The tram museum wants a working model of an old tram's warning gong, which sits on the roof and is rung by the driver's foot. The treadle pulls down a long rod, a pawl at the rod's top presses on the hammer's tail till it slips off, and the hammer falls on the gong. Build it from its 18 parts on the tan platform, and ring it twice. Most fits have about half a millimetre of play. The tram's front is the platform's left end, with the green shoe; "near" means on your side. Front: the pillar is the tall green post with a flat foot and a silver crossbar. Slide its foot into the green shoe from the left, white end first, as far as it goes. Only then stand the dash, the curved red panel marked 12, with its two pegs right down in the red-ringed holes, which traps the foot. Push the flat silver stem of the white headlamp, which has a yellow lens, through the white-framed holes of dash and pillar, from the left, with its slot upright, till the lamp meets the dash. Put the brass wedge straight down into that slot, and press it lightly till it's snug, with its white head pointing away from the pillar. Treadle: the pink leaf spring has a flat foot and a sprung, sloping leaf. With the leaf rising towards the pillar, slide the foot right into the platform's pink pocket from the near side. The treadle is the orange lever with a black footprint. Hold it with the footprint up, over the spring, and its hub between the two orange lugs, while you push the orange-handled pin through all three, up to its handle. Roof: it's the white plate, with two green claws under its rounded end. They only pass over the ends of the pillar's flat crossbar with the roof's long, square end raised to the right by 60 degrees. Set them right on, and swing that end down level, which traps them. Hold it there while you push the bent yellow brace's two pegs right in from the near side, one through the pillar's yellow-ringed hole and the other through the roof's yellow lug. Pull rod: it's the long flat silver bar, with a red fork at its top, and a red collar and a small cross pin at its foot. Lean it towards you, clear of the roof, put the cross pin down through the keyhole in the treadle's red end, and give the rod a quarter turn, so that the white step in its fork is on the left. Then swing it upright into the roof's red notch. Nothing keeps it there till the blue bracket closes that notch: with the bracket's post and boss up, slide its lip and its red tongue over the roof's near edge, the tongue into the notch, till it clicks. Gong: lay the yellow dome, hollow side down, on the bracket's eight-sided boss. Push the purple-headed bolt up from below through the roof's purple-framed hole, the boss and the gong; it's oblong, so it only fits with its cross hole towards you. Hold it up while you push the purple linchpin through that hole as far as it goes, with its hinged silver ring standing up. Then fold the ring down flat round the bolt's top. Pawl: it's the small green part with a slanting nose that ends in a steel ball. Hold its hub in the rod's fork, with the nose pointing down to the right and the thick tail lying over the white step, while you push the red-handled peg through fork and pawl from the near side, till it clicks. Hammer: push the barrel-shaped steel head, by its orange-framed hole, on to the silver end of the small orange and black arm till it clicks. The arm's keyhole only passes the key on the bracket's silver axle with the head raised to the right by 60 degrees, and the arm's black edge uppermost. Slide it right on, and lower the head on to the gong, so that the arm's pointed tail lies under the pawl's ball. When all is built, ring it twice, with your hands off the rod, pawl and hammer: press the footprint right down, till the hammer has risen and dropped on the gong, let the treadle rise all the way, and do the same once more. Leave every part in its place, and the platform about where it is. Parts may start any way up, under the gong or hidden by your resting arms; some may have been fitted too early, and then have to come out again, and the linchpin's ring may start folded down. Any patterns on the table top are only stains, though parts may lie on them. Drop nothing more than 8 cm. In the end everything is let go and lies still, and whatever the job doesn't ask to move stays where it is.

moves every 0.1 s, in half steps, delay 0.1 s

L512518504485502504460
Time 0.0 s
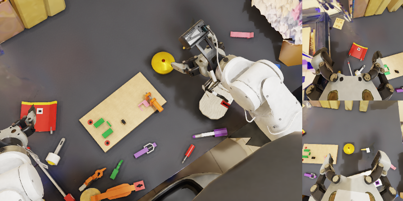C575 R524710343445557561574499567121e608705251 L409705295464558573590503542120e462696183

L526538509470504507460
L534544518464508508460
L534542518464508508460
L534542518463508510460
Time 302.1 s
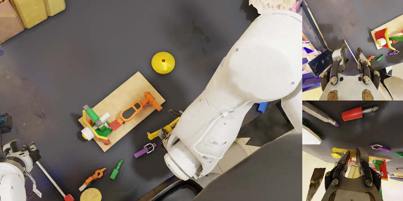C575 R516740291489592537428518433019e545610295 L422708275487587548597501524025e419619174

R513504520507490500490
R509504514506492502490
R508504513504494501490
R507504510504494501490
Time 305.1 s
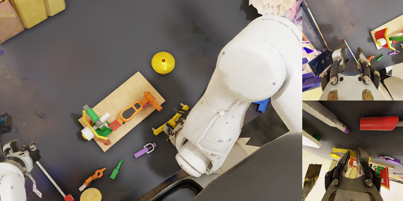C575 R519748297485589543435524428019e544618297 L422708275487587548597501524025e419619174

R500500500
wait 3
R500500500500500500514
R500500500500500500514
R500500500500500500511
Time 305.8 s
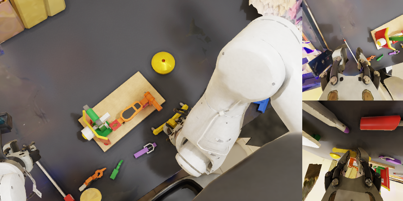C575 R519748297485589543435524428029e544619297 L422708275487587548597501524025e419619174

hold
hold
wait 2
R504480491
R506460482
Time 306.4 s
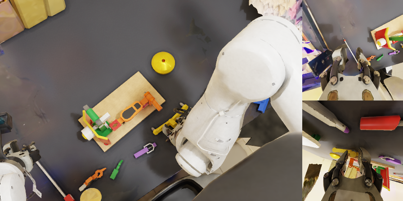C575 R520747297485589543435524428031e544617297 L422708275487587548597501524025e419619174

R504448478
R504448478
R502468487
R498488496
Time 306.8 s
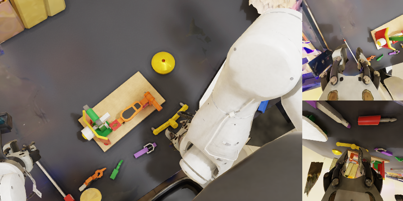C575 R521738293485589542435524428031e546611296 L422708275487587548597501524025e419619174

hold
hold
hold
R513498512496516502540
R526498525489530504540
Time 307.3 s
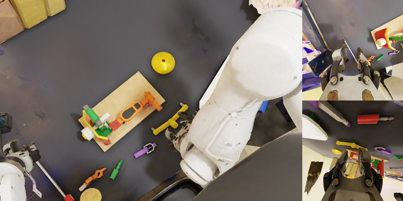C575 R522738293487590542432523430043e548610297 L422708275487587548597501524025e419619174

R532498531488536506540
R534500531489536504538
R534500528486536505526
R534498531486536505512
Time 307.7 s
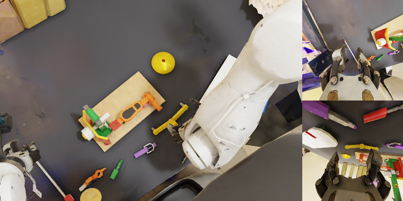C575 R529738298493593536416514448099e557609303 L422708275487587548597501524025e419619174

R532498534489538504500
R530498533489538504500
R532498531488536506500
R532498534488536506500
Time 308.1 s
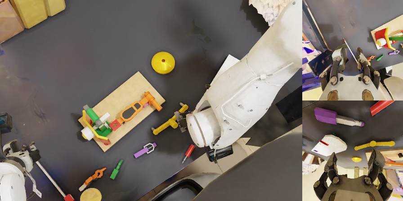C575 R535737304499596529405507471100e568608307 L422708275487587548597501524025e419619174

R533498532488538506500
R530498533488538506500
R532498531488536506500
R532498534489536504500
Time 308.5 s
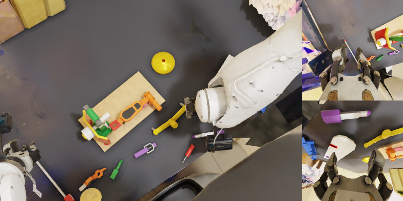C575 R542737310502598520400502496100e579607310 L422708275487587548597501524025e419619174

R533498532489538504500
R532498534488538506500
R533500532488536506500
R533498532489536504500
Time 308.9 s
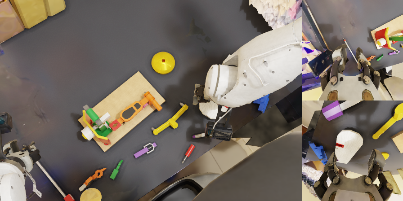C575 R549737315502599510403500523100e589607311 L422708275487587548597501524025e419619174

R530498530489534504500
R524498528490528503500
R522500521493522502500
R512500514496512502500
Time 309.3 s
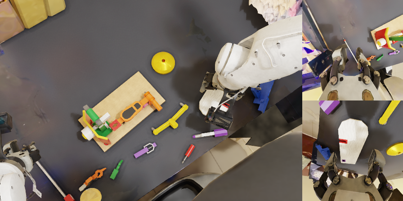C575 R554737320501600503409500542100e597608311 L422708275487587548597501524025e419619174

R510500510496512502500
R510500510496512502500
R513500512497512500500
R512500511497512500500
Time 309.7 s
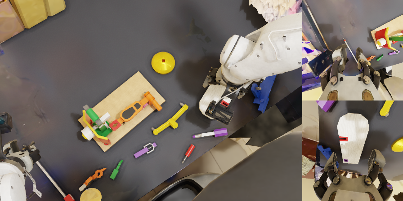C575 R556737321500600500413500549100e600608311 L422708275487587548597501524025e419619174

R512500511496512502500
R512500511496512502500
R508500509497508500500
R503500502
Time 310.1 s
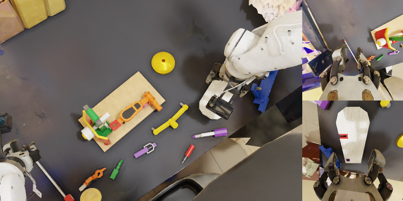C575 R558737323499600498416500555100e602609311 L422708275487587548597501524025e419619174

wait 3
R502506501
R500512500
R500514500
R498514499
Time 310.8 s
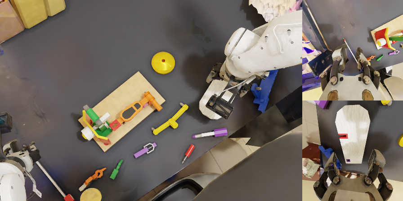C575 R558738323499600497417501556100e602610311 L422708275487587548597501524025e419619174

R497514500
R500512500
R500512500
R498514499
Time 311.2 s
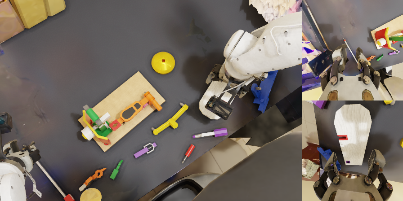C575 R558741323499600497417501556100e601611312 L422708275487587548597501524025e419619174

R497514500
R497514500
R497514500
R498514499
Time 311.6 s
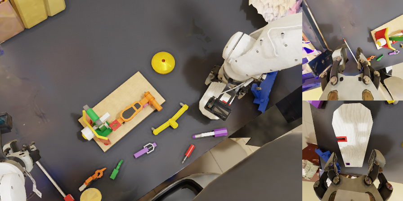C575 R558743323499600497417501556100e600613313 L422708275487587548597501524025e419619174

R498514499
R498514499
R498512499
R498514499
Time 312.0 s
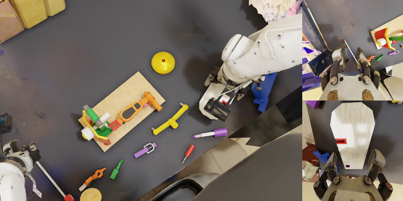C575 R558746323499600497417501556100e599615314 L422708275487587548597501524025e419619174

R497514500
R500514500
R497508500
hold
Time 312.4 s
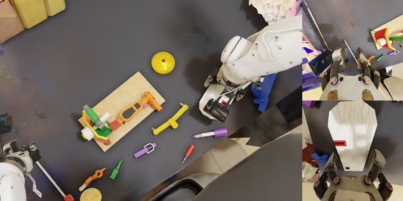C575 R558748323499600497417501556100e598616314 L422708275487587548597501524025e419619174

hold
hold
hold
R500500500502500501460
R500500500502500501460
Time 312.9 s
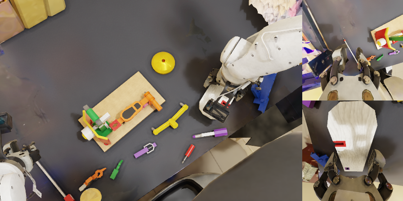C575 R557748323499600498417500555088e597616314 L422708275487587548597501524025e419619174

R503500500500500500460
R502500501500500500460
R502500501500500500460
R503500500500500500460
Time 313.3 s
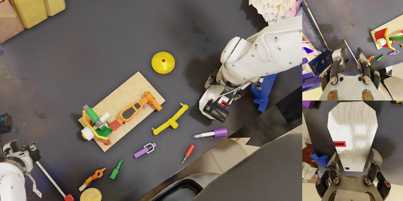C575 R557748323499600498417500555087e598616314 L422708275487587548597501524025e419619174

R503478500
R500454500
R495442504
R495442504
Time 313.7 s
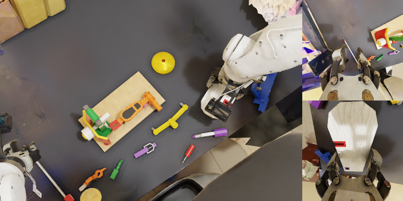C575 R558741323499600497417501555087e600612312 L422708275487587548597501524025e419619174

R496464502
R498486503
hold
hold
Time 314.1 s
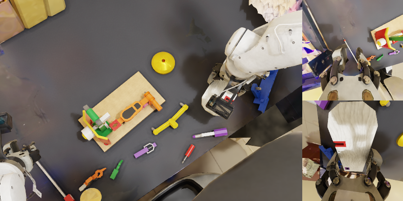C575 R558737323499600498417500555087e603608311 L422708275487587548597501524025e419619173

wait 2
R479480484488500509490 L524500501511510496500
R458462469477502518490 L552502501522520494500
R464468485484502515490 L542508494516514495500
R465468486484502515490 L543508492515514494500
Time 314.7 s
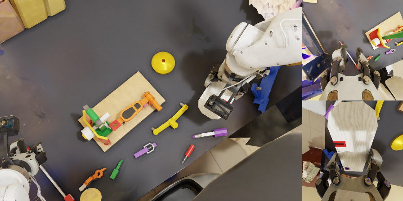C575 R553732318491599487417500556087e606608310 L429708276494581558599496515025e419621169

R458462473476504519490 L554504498523520492500
R465470484484502515490 L543508492515514494500
R466470485484502515490e500492497 L542510491515512494500
R456460472476504519490e497492498 L556504499525520494500
